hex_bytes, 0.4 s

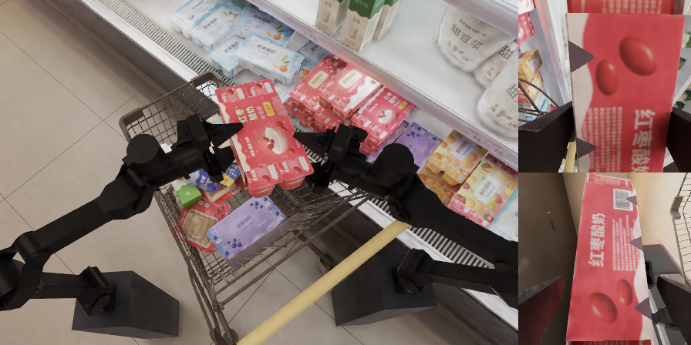R 76 652 369, -92 -3 40, -6 100 -5, 86. L -38 648 395, 91 -7 42, -8 -100 0, 63. Camera 1206, 0 90 44, 100 0 0

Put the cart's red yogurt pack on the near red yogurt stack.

8097FD85B7F07FF82B000800800800800800800BD0
